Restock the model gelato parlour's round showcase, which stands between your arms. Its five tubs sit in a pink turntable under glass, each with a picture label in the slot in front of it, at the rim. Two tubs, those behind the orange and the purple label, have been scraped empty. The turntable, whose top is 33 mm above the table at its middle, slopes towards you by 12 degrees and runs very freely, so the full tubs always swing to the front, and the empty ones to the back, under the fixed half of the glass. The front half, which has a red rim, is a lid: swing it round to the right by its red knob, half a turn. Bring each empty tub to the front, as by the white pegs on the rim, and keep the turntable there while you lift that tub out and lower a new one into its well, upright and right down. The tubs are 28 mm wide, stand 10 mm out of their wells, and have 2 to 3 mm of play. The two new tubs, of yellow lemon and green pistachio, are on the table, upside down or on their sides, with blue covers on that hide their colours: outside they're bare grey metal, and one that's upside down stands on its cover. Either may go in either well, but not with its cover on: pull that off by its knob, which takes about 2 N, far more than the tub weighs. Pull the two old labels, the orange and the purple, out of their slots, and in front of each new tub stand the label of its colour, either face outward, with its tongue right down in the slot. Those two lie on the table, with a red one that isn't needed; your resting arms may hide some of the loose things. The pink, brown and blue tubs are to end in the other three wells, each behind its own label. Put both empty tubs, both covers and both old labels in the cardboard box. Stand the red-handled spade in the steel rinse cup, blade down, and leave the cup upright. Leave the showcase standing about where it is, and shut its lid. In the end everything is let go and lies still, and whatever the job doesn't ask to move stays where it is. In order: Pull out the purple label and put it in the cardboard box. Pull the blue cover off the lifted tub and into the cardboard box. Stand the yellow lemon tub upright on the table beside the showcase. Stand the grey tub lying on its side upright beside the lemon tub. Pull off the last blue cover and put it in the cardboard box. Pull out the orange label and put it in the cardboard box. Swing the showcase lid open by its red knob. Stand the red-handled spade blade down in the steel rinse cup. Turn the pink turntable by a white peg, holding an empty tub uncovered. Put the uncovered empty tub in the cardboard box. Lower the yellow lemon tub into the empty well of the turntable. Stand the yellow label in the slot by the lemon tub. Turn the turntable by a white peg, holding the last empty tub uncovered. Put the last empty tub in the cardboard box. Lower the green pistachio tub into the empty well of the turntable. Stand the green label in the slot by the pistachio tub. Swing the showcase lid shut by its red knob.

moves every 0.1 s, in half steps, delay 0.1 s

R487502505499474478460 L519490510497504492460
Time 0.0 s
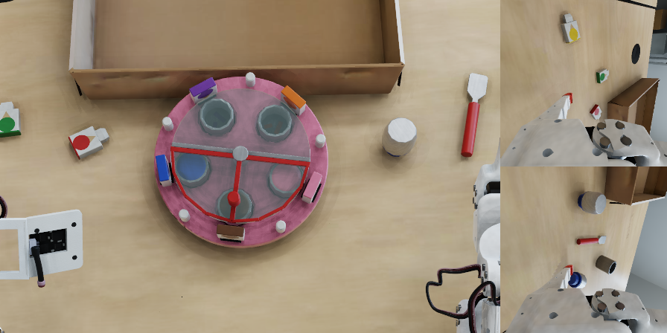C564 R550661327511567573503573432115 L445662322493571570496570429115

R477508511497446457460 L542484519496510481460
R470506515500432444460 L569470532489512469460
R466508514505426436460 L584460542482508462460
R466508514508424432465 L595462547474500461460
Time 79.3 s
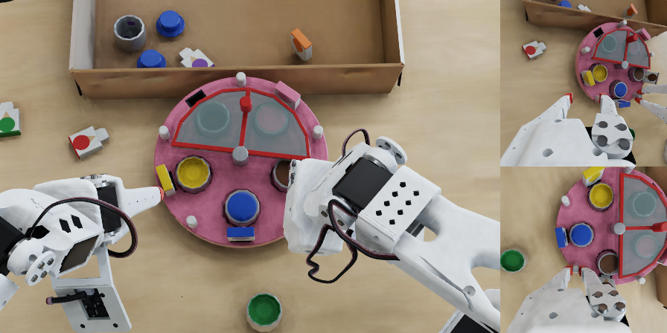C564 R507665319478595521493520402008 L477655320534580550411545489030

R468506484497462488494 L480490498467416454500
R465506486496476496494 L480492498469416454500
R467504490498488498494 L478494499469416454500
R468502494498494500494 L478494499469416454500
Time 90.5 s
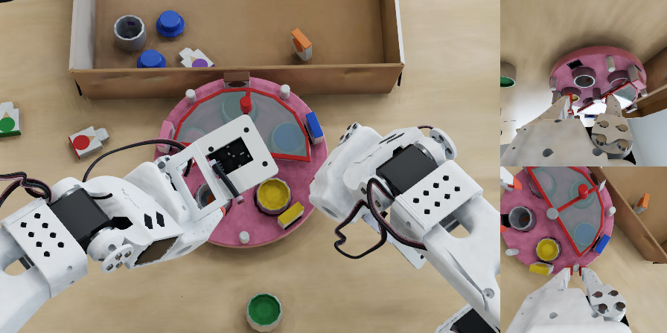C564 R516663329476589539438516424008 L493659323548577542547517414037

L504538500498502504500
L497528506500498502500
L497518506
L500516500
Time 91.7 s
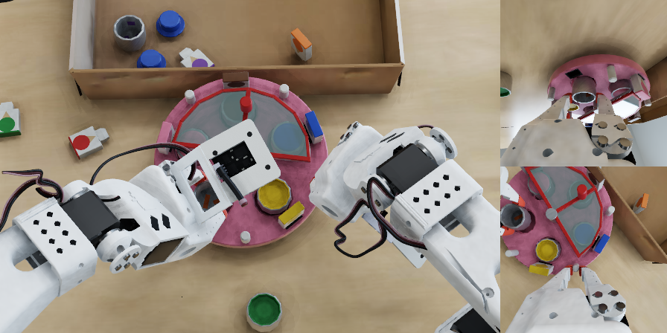C564 R516663329476589539437516424008 L493658323546579541549516414026

L498424552495468491490
L500420572495460487490
L501450597494452483490
L501484617494446481490
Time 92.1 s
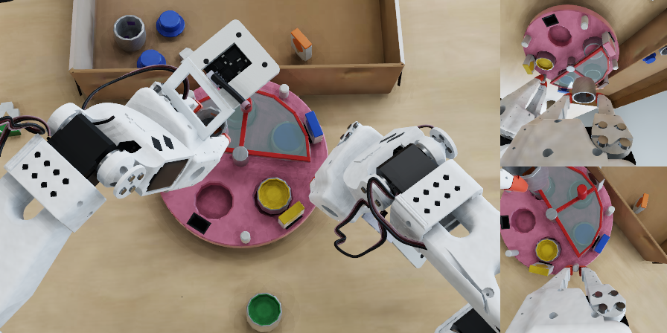C564 R516663329476589539437516424008 L492645337542576550570508429026

L499528613486432468490
L503548599481422454490
L501568577477424451490
L501568559478428449490
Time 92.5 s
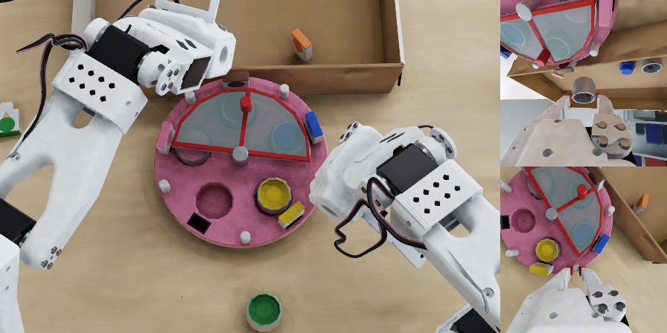C564 R516663329476589539437516424008 L492654356534574557594475476026

L500554538482448462490
L499538526489466475490
L502514514498482486490
L503502506501496494490
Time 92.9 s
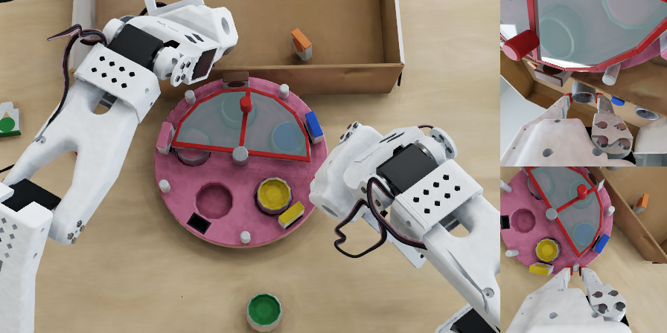C564 R516663329476589539437516424008 L492663362532574559590456506026

L502498504
hold
hold
hold
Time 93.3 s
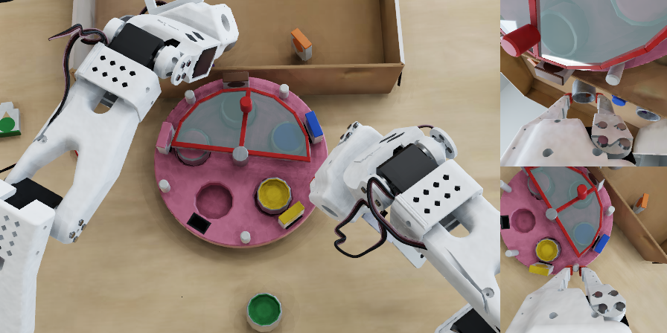C564 R516663329476589539437516424008 L492662362533573560589455505026

L509502495498502500514
L517502488496506502513
L515474490502508500511
L507448491508508499500
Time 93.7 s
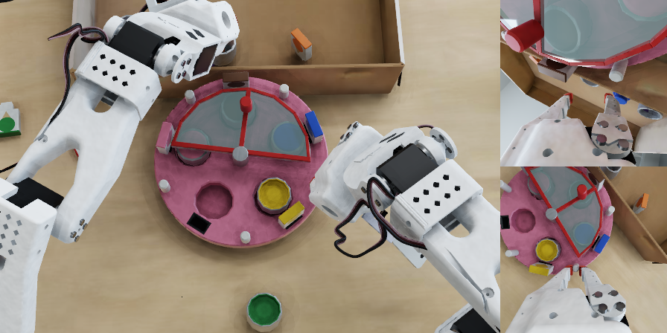C564 R516663329476589539437516424008 L492661362533573560589455506038

L507448460511520505500
L506458428509532513500
L505480386505550525500
L502484361505562531500
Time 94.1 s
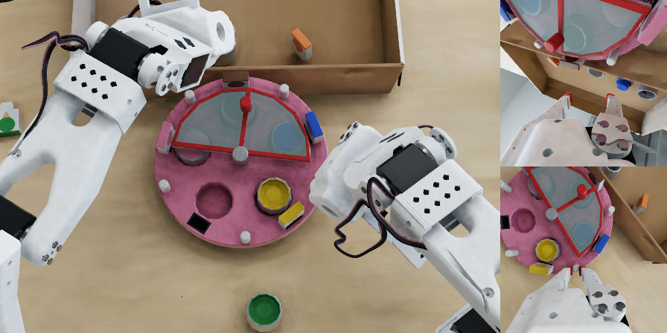C564 R516663329476589539437516424008 L492652346538574556592466481038

L499494349506572533500
L499502351509576529500
L498518357509582527500
L498526361511588525500
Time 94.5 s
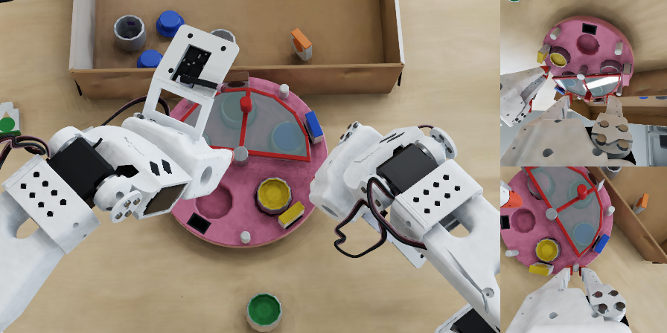C564 R516663329476589539437516424008 L492651321548578540577485438038

L498544375512586519500
L500554391515582514500
L501548422511562509500
L500534448507544505500
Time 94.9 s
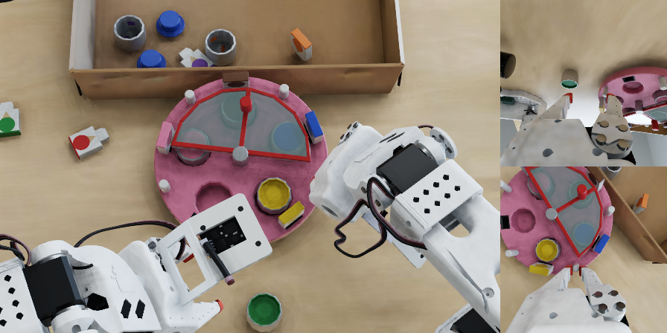C564 R516663329476589539437516424008 L492662298553583517532499405038

L501516474504522502500
L501504488502510500500
L503500494
L503500494
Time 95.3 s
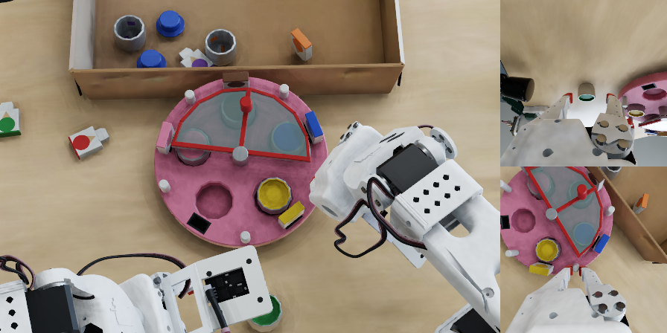C564 R516663329476589539437516424008 L492663296553583515527500404038

L503500494
L503500494
L503500494
L500500496
L503500494
L503500494
L502500496
L503500494
L503500494
L520504500
L540508505
L545516511500500502500
L546518519500498502500
L533520514
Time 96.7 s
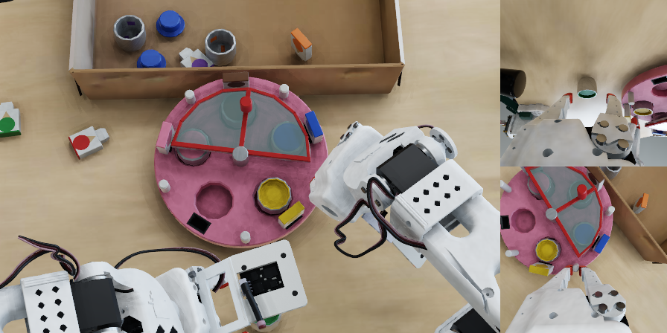C564 R516663329476589539437516424008 L501666299553583515527500404038

L522520504
L512516501
L508512499
L504506502500500498479
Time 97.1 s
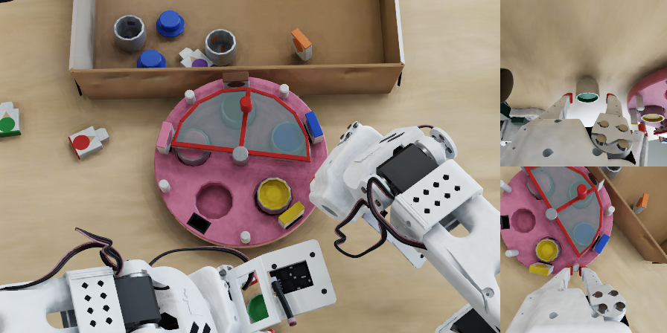C564 R516663329476589539437516424008 L503669299553583515527500404038

L501502506500498498479
L500502504500498500485
L500502502500500500490
L498478504502500500490
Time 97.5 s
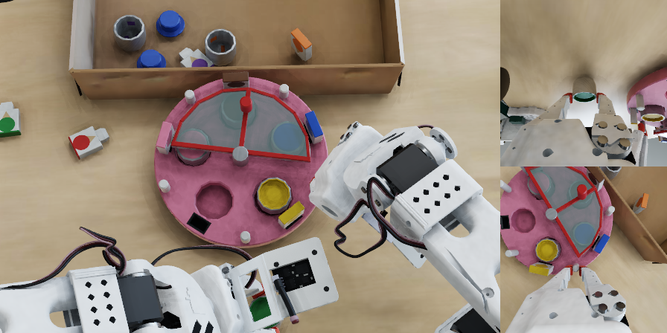C564 R516663329476589539437516424008 L504669300554583515527500404028

L495456506502498500490
L486436531509492495490
L478426556515486490490
L472448569519482490490
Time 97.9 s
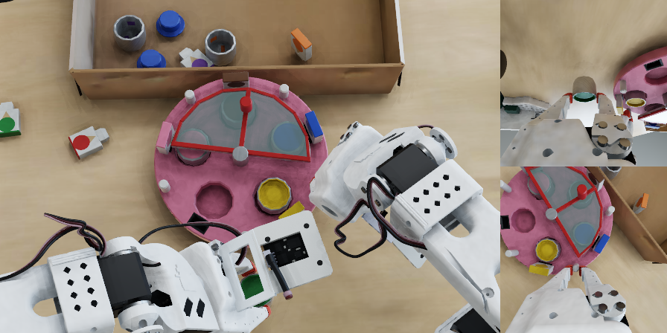C564 R516663329476589539437516424008 L500659306552582522534504406028

L469474575523480491490
L468510569521482494490
L471536561518484498490
L482544536508490503490
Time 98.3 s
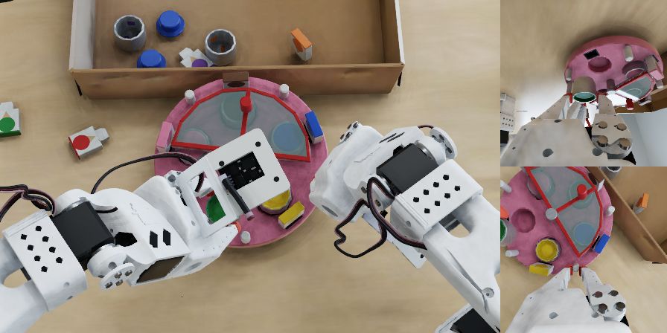C564 R516663329476589539437516424008 L494659321551575542547515413028

L492540515
L499530506502500500490
L499526506
L500514502
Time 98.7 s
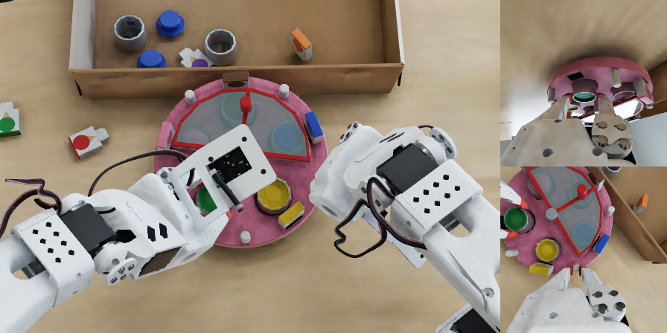C564 R516663329476589539437516424008 L493665323550575544550516415028

hold
hold
hold
L507500493502506498514
